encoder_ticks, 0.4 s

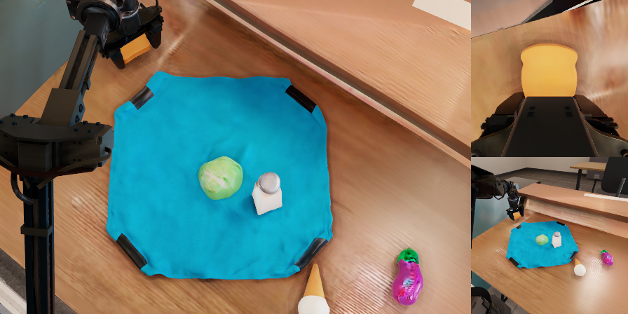R joints 33 48 -37 -1 78 -43, 390 254 36, -1 -2 -100, 97 -24 0, 53. Camera 124 -149 754, 29 24 -93, 63 -77 0
2425,2595,1626,2035,2934,1561,53

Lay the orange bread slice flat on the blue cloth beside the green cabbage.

2420,2575,1660,2035,2916,1556,32
